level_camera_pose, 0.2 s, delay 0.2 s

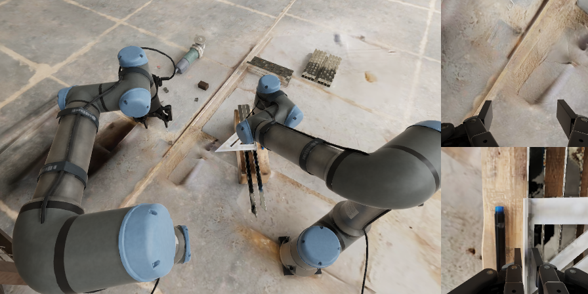R 164 870 600, -1 100 0, -100 -1 -6, 13. L -239 729 546, 0 100 0, 100 0 7, 70. Camera 1007, 1 85 53, 100 -1 0
R541718400499600500400499494013 L440682386500600500600500507070

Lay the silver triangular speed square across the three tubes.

R541708400499600500400499494015 L440682386500600499600500507070
